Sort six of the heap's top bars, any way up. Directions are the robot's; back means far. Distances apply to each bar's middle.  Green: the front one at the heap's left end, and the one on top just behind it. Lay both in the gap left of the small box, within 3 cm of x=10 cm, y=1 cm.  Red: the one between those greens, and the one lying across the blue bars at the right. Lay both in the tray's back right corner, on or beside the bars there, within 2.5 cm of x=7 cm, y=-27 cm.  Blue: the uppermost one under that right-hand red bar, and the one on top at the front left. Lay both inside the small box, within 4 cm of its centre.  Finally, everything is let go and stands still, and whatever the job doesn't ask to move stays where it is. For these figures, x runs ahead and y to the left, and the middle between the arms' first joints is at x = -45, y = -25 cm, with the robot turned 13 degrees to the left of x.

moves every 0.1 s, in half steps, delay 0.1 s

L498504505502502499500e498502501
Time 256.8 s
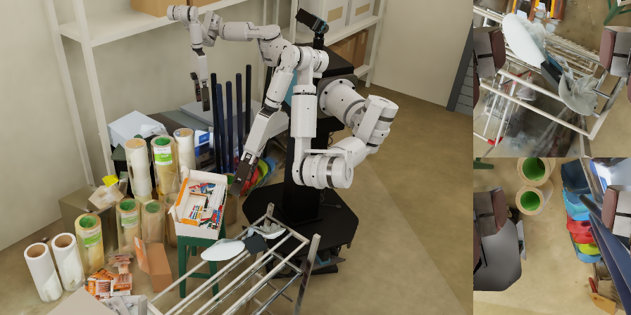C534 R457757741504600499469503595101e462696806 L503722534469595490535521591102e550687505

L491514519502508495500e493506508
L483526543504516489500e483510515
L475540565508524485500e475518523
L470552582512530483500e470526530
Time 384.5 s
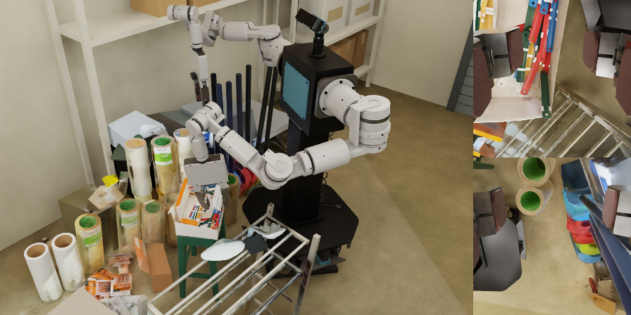C534 R457757741504600499469503595101e462696806 L477804605514597522599486499069e530725550

hold
hold
hold
hold
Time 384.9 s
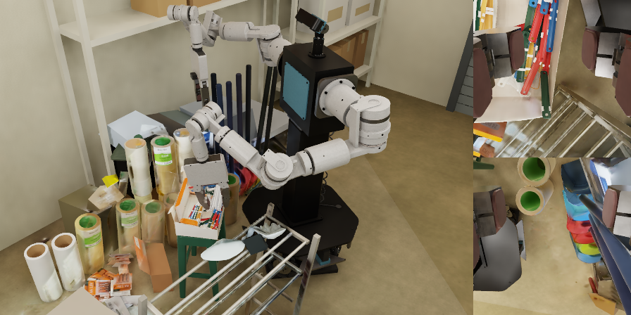C534 R457757741504600499469503595101e462696806 L477804605514597522599486499070e530725550

hold
hold
hold
hold
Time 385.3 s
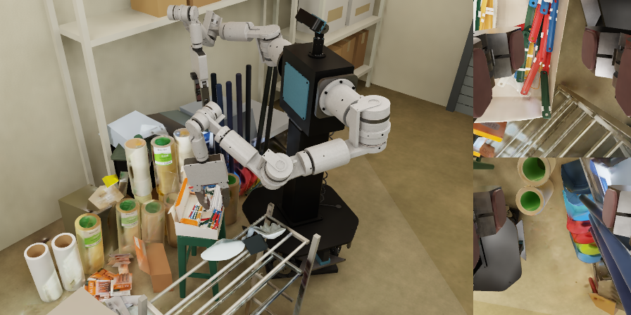C534 R457757741504600499469503595101e462696806 L477804605514597522599486499071e530725550

hold
hold
hold
hold
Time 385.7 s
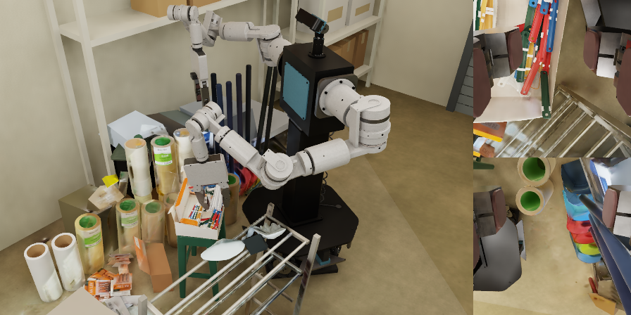C534 R457757741504600499469503595101e462696806 L477804605514597522599486499072e530725550

hold
hold
hold
hold
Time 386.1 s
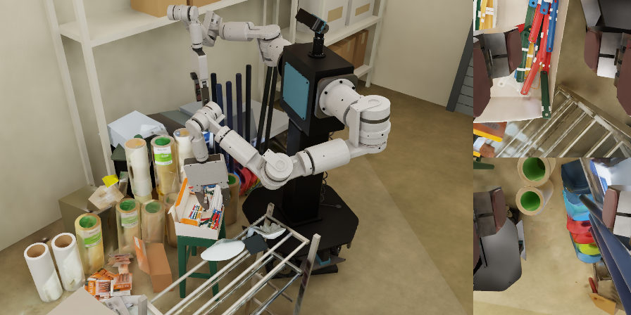C534 R457757741504600499469503595101e462696806 L477804605514597522599486499073e530725550

hold
hold
hold
hold
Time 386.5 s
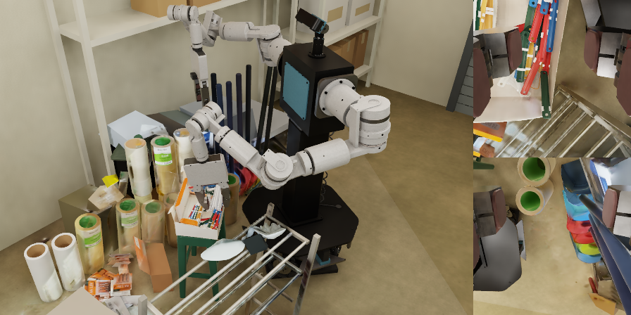C534 R457757741504600499469503595101e462696806 L477804605514597522599486499071e530725550

hold
hold
hold
hold
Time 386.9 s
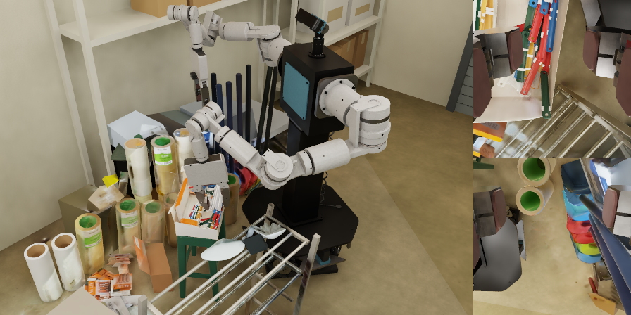C534 R457757741504600499469503595101e462696806 L477804605514597522599486499070e530726550

hold
L517538483498502501500e519532489
L551608449494506501500e553588473
L567624444493508499500e566598471
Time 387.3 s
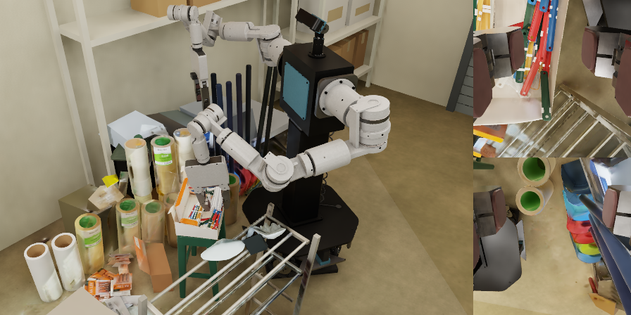C534 R457757741504600499469503595101e462696806 L479810602513597521599487497070e532729549

L541566474e537552485
L511516495
hold
hold
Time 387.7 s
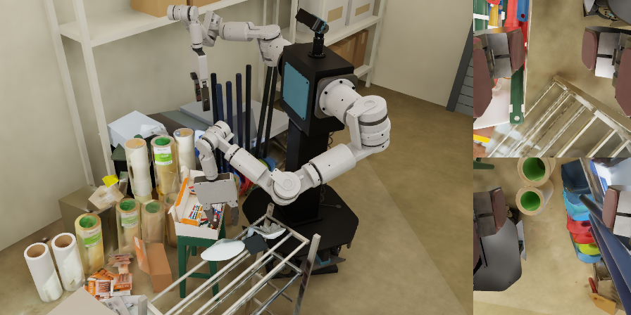C534 R457757741504600499469503595101e462696806 L487823596515597517599486495071e539740546

hold
hold
hold
hold
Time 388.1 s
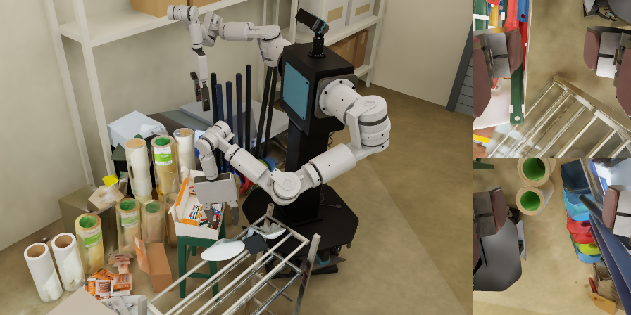C534 R457757741504600499469503595101e462696806 L487823596515597517599486495073e539740546

hold
hold
hold
hold
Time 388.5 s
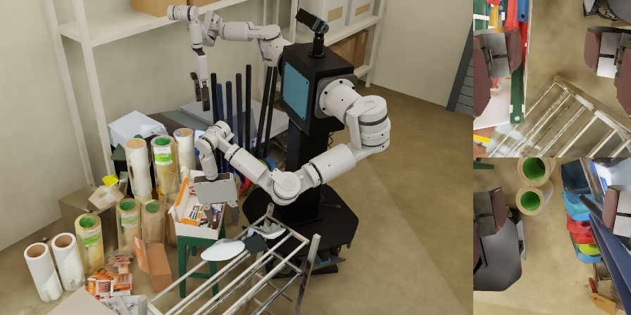C534 R457757741504600499469503595101e462696806 L487823596515597517599486495072e539740546

hold
L500498500500500500505
hold
hold
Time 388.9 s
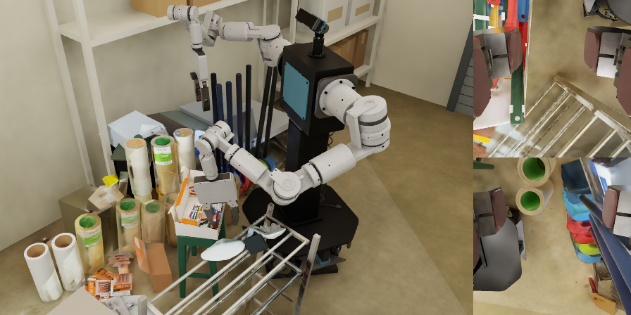C534 R457757741504600499469503595101e462696806 L487822596515597517599486495071e539740546

hold
hold
hold
hold
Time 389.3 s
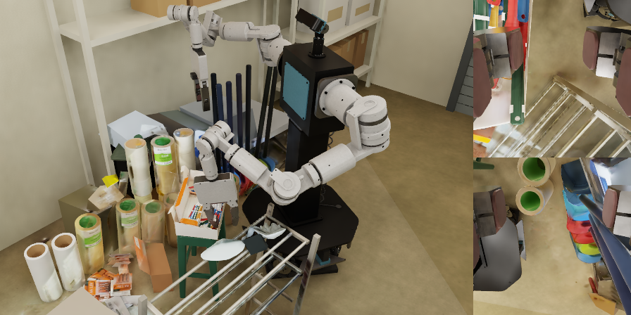C534 R457757741504600499469503595101e462696806 L487822596515597518599486495069e539740546

hold
hold
hold
hold
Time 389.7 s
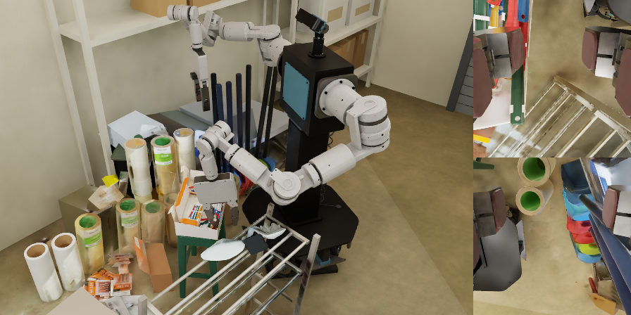C534 R457757741504600499469503595101e462696806 L487822596515597518599486495070e539740546

hold
hold
hold
hold
